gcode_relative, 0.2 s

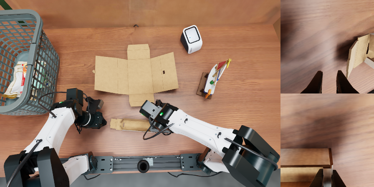R 156 -70 27, 1 -4 -100, -9 -99 4, 9. L 177 200 41, -4 -42 -91, -8 -90 42, 16. Camera 60 30 793, 33 -1 -95, -3 -100 0

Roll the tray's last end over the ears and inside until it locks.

T1 G91 G1 X0.0 Y0.0 Z0.0 A0.0 B0.0 C0.0 S5.1
T2 G91 G1 X0.0 Y0.0 Z0.0 A0.0 B0.0 C0.0 S16.2
